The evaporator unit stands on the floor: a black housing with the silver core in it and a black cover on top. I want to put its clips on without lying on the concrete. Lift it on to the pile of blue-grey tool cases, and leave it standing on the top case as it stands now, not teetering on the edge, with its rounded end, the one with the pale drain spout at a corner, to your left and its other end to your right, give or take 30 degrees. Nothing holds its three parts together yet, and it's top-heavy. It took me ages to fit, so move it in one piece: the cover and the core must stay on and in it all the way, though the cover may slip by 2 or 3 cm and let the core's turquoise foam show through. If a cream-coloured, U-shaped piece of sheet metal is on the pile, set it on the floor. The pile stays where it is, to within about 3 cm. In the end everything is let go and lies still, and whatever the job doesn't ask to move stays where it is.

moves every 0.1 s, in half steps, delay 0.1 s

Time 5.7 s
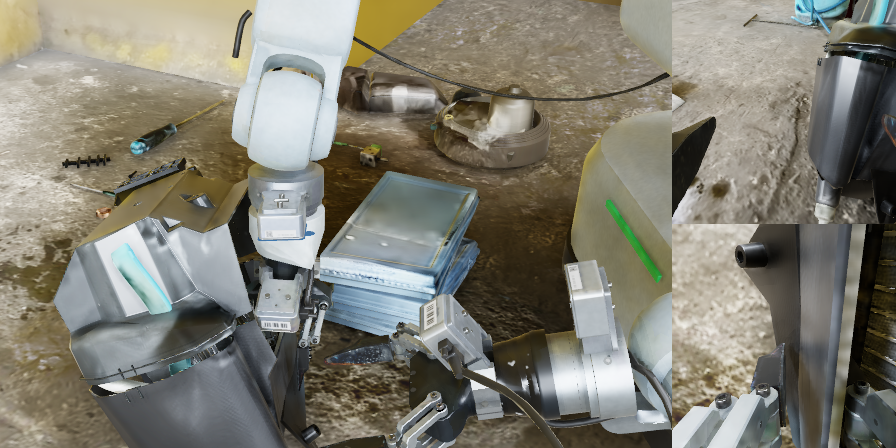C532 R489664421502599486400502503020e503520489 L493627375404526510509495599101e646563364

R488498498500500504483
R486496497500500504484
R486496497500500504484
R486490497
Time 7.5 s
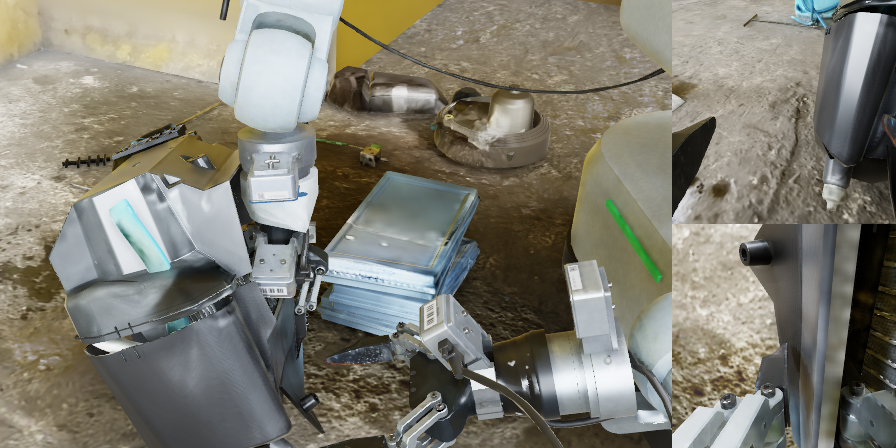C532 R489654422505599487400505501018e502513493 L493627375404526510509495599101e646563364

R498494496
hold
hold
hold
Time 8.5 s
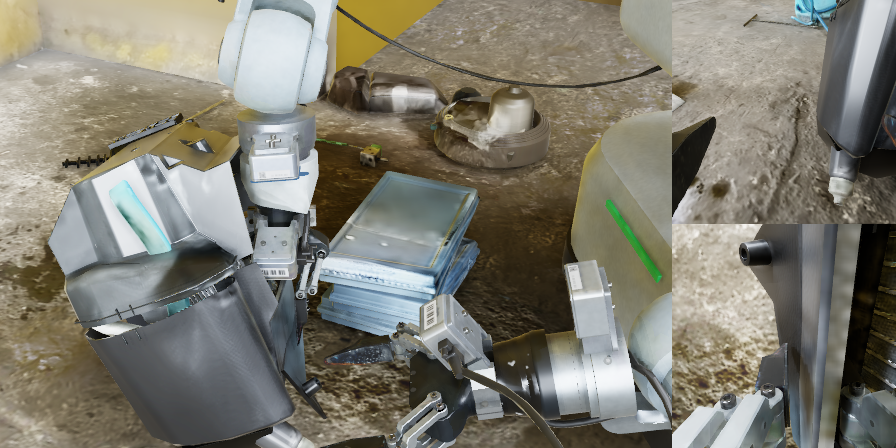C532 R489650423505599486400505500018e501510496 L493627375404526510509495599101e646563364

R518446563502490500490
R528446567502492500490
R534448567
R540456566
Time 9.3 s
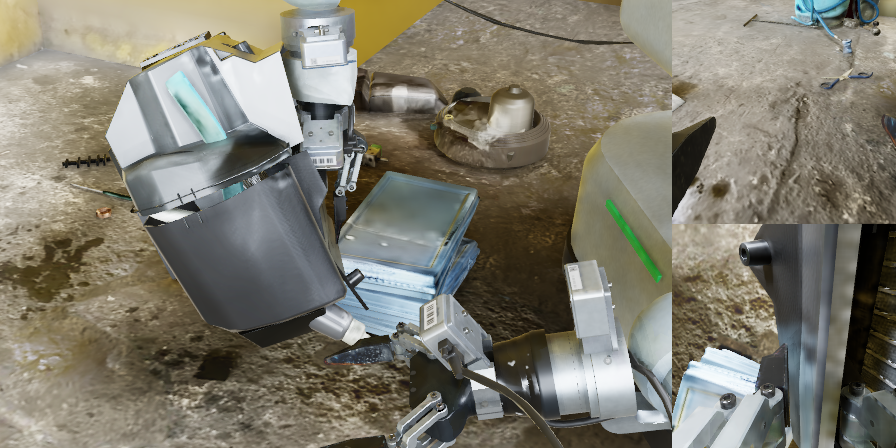C532 R499632445506599487400505494018e502488514 L493627375404526510509495599101e646563364

R538484547
R544488546502504498490e512460510
R548486548500506500490e512454506
R544488550
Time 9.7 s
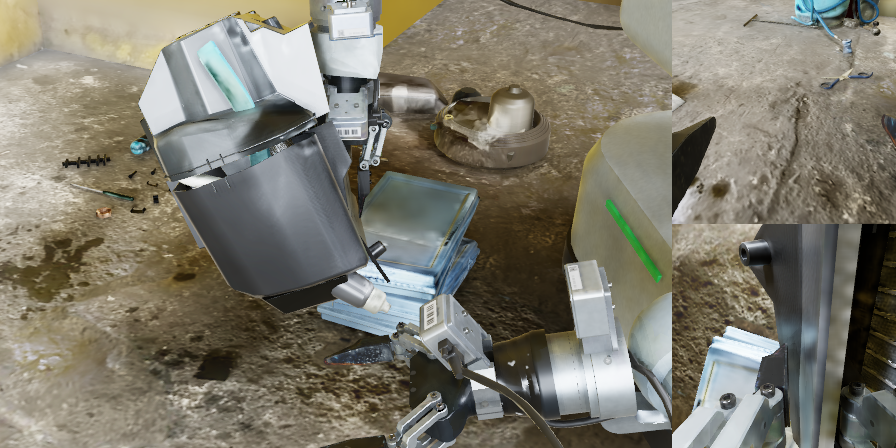C532 R505628454506599486400505497018e505482521 L493627375404526510509495599101e646563364

R550494552502506498490
R554494548502508500490e513478521
R554494546502508498490e510474508
R558496548502508498490
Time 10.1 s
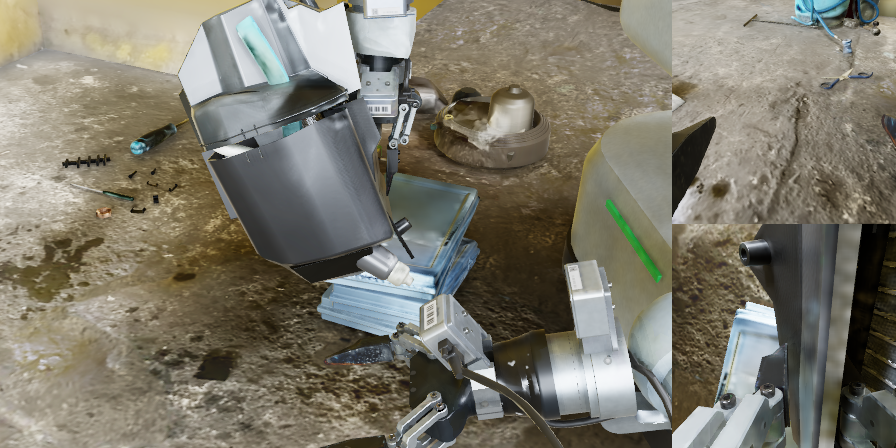C532 R515626464504599486400504503018e508476526 L493627375404526510509495599101e646563364

R558498548500510498490
R558500548502510498490
R564502544502508498490e511494520
R566502544500508498490e511496520
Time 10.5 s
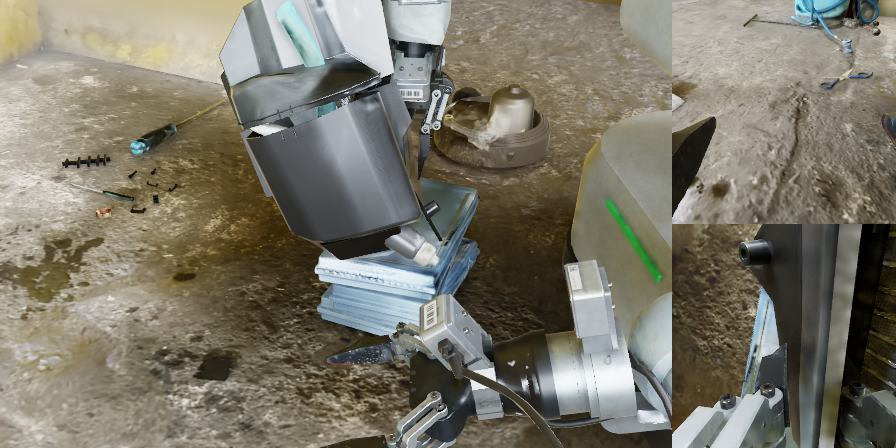C532 R524625472502599486401504510018e511474532 L493627375404526510509495599101e646563364

R566502548502508496490
R568506549502510496490
R563510540500510498490
R559512536500508496490
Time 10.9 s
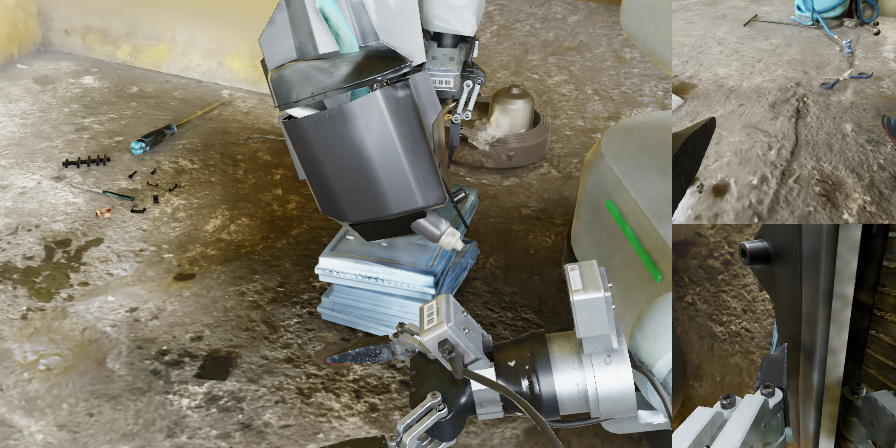C532 R534625480501599486401503516018e513474537 L493627375404526510509495599101e646563364

R555516530502504494490
R541520522502502496490
R535520517500502498490
R531516515
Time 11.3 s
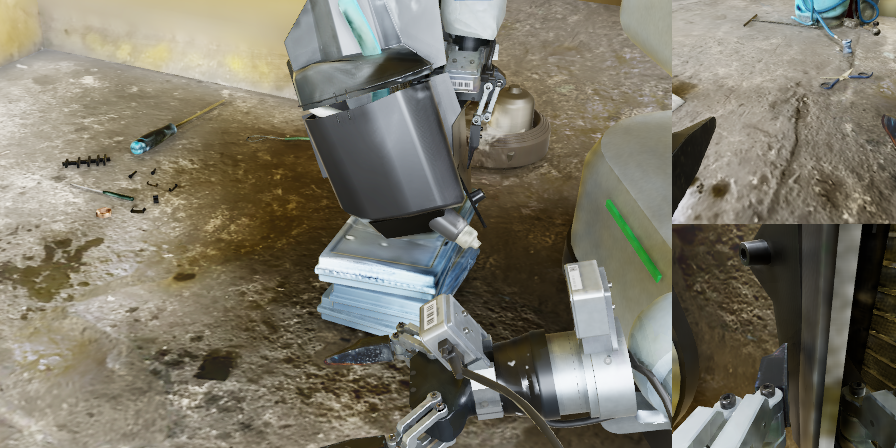C532 R541628484501599486402503520018e514478540 L493627375404526510509495599101e646563364

R528516513
R522516507
R518518507502502496490
R514518507
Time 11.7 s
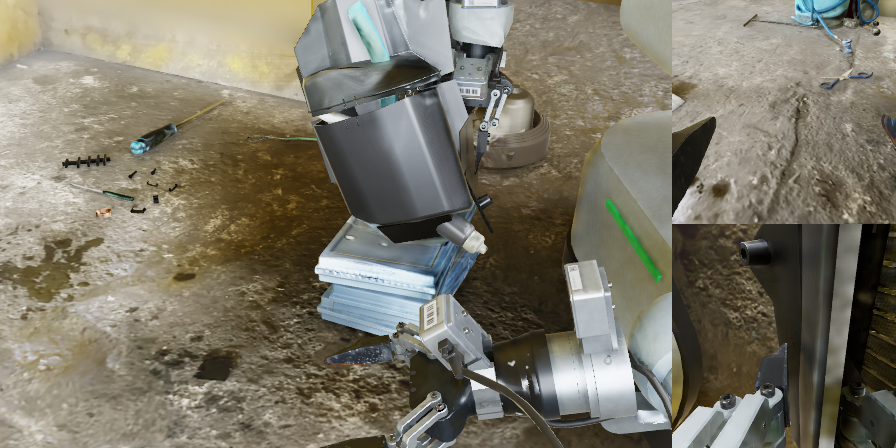C532 R543630486501599486402504521018e514481541 L493627375404526510509495599101e646563364

R514516505
R514514505
R514508505
R512504502
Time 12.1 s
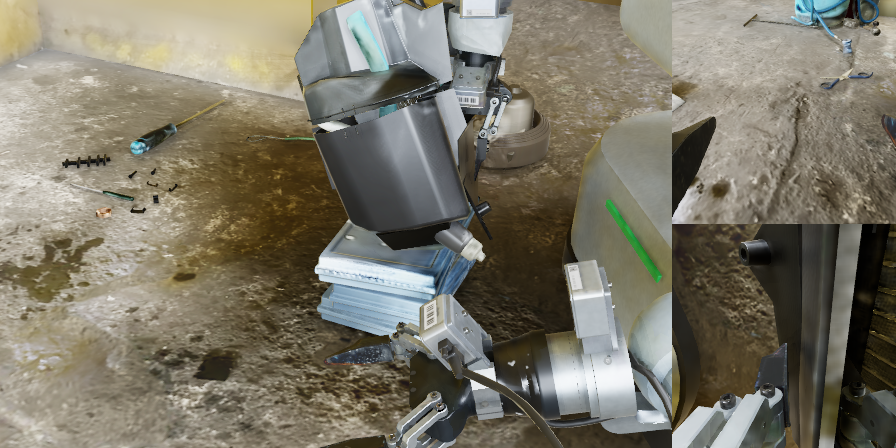C532 R543633486501599486402504522018e513484541 L493627375404526510509495599101e646563364

R512502502
R512502502e504508508
R514502503e504508508
R514504503
R512502502
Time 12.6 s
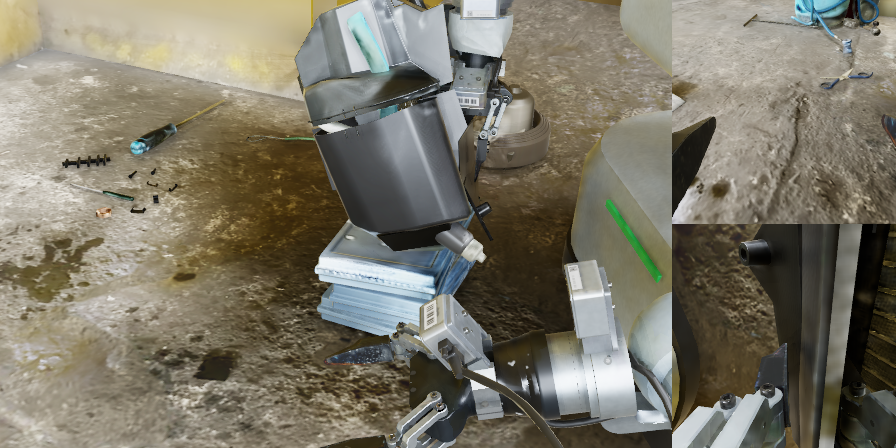C532 R544633486501599486402504521018e514485542 L493627375404526510509495599101e646563364

R508500502
R506500502
hold
hold
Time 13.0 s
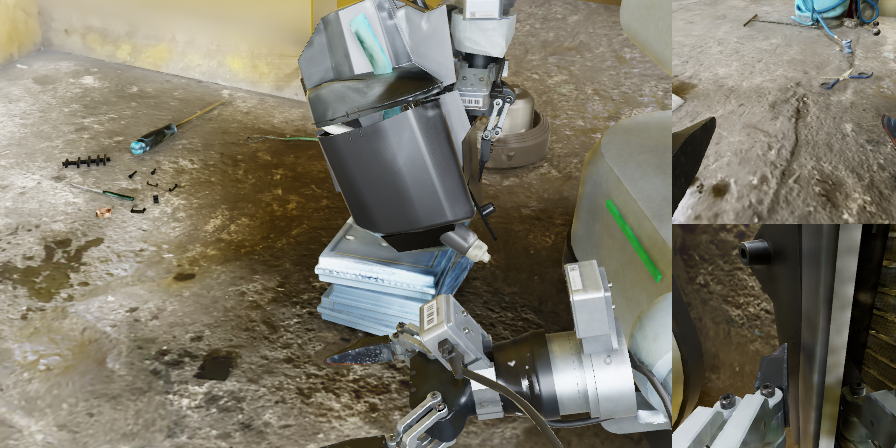C532 R545633486502599487402505521018e513485542 L493627375404526510509495599101e646563364

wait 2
R500502500
hold
R498504500
R496504500
R498504500
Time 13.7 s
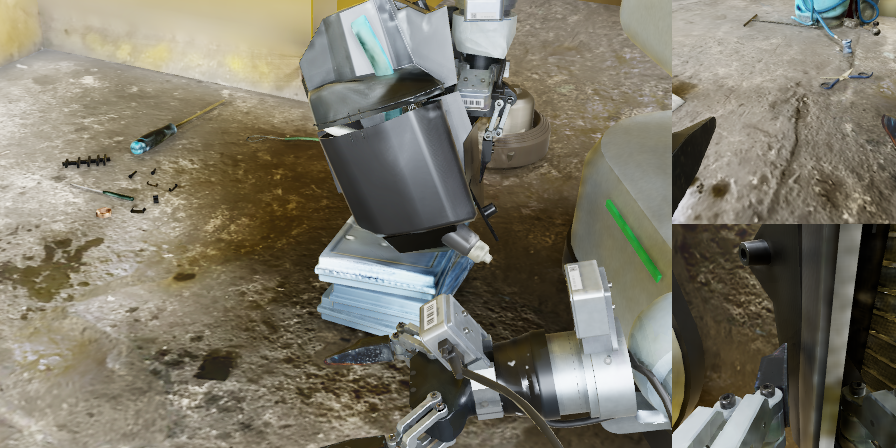C532 R545634487502599487402505521018e513485542 L493627375404526510509495599101e646563364

R498504498
R500500500
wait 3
R500500500500500500514
R500500500500500500514
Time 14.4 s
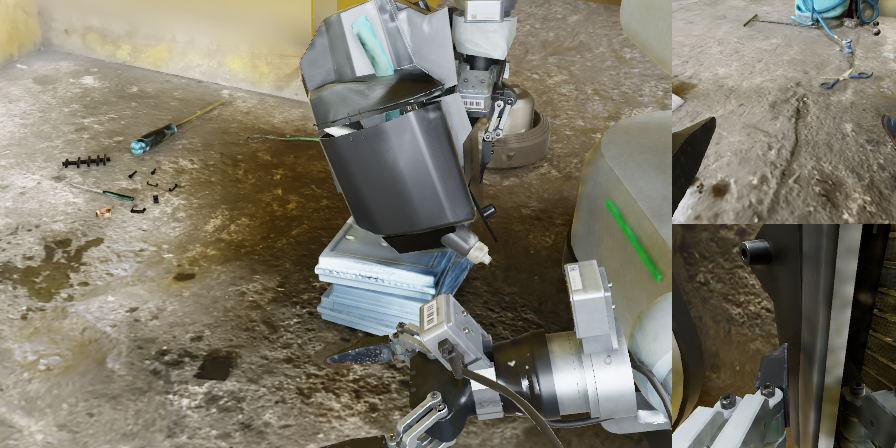C532 R545634487502599487402505521018e513486542 L493627375404526510509495599101e646563364

R502500500500500500511
R504504502
R506504502
R504502502
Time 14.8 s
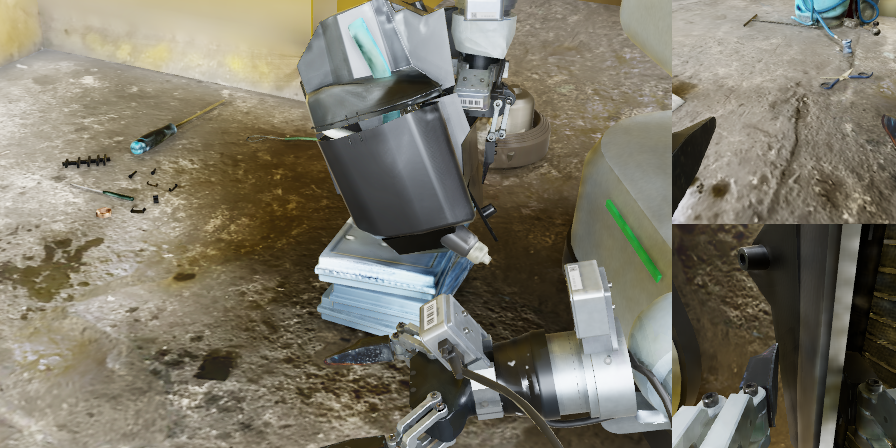C532 R545634486501599486402504521030e513486542 L493627375404526510509495599101e646563364

hold
R502492506506500500500
R502484510512502500500
R502460512522502503500
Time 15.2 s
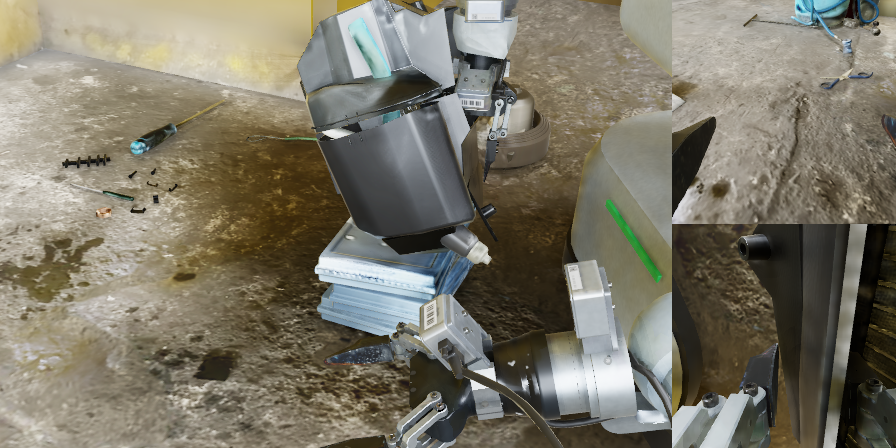C532 R545633488502599490402504522030e513485540 L493627375404526510509495599101e646563364

R501444518530500503500
R506426512532498501500e475438419
R505416516534498499500e478420397
R516422511528496491500
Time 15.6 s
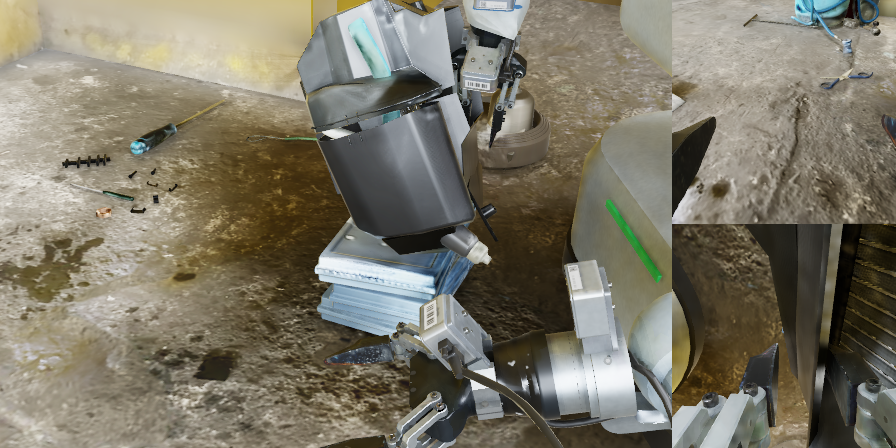C532 R547621494502599514403499525030e510477530 L493627375404526510509495599101e646563364

R532434505523496485500
R542444498515496477500e509430428
R552450490509496470500e514430436
R528460497507498480500
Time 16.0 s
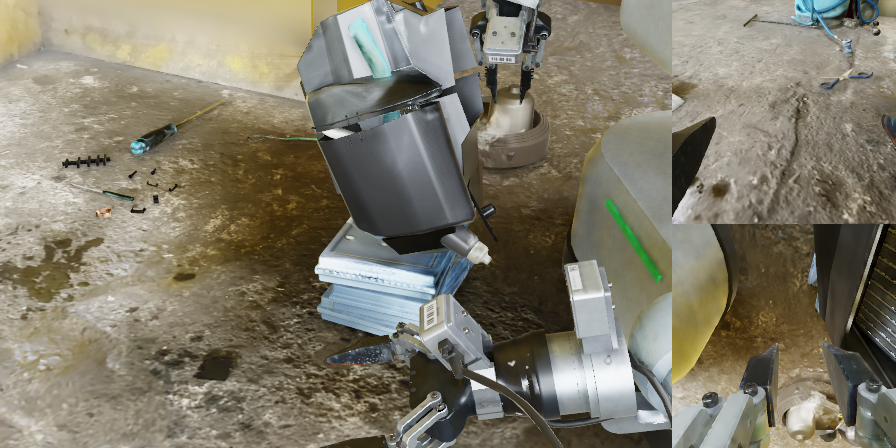C532 R556608495517594529403511523030e509464515 L493627375404526510509495599101e646563364

R514470497502500488500
R506484498500500494500e513468476
R498494498e507476472
R494498504
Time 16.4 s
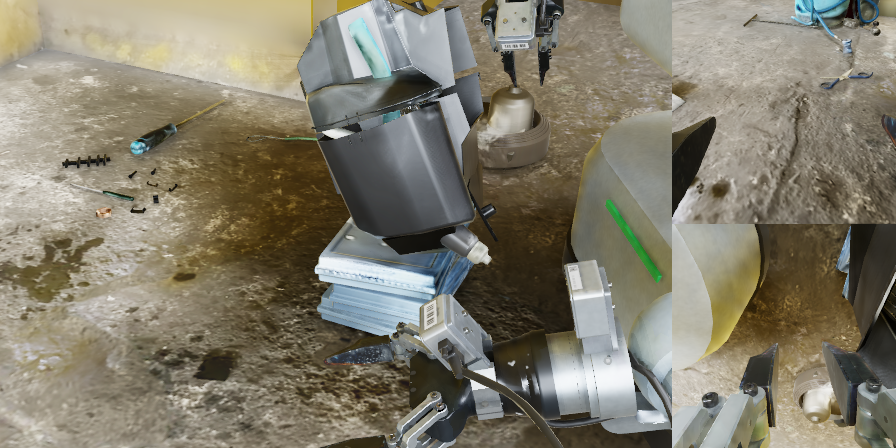C532 R560603494526592530405519523030e512457511 L493627375404526510509495599101e646563364

hold
hold
hold
hold
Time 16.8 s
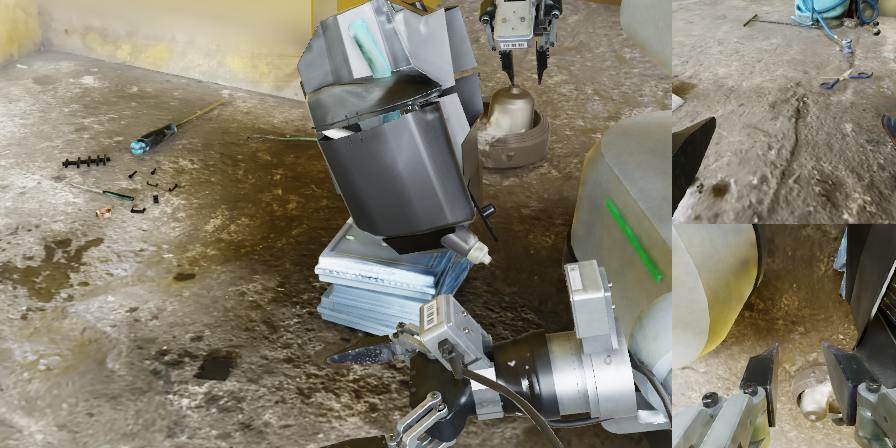C532 R560603494525592531404519523030e512456510 L493627375404526510509495599101e646563364

hold
hold
hold
hold
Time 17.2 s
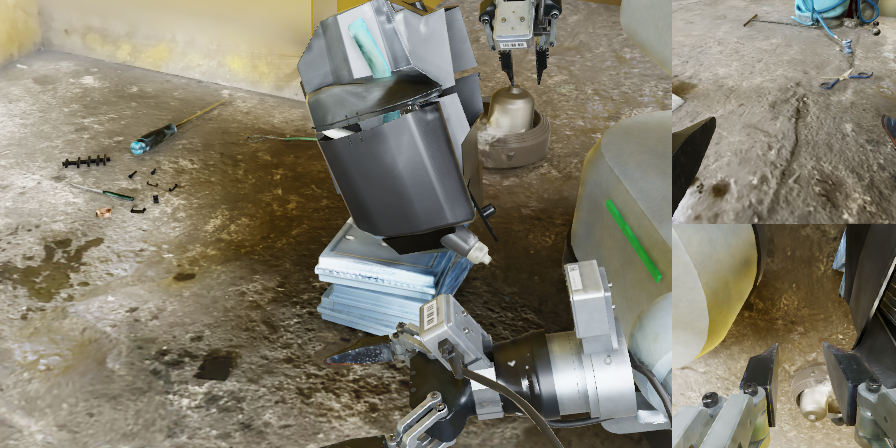C532 R560603494525592531404518523030e512456510 L493627375404526510509495599101e646563364

hold
hold
hold
hold
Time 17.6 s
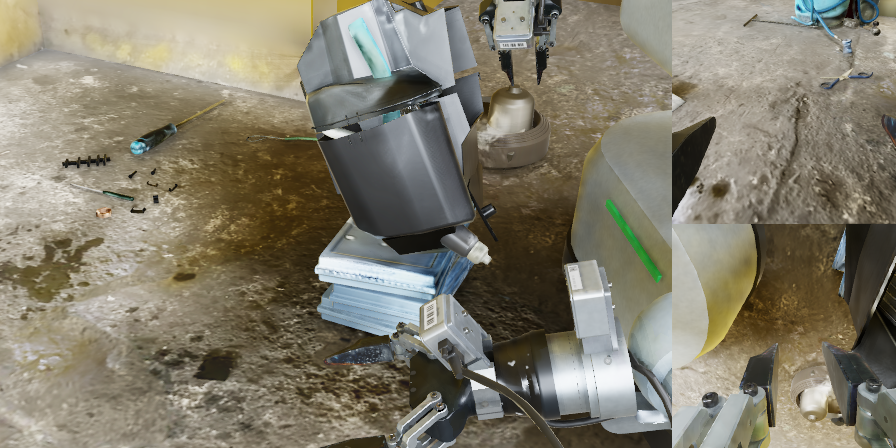C532 R560603494525592531404518523030e512456510 L493627375404526510509495599101e646563364

done
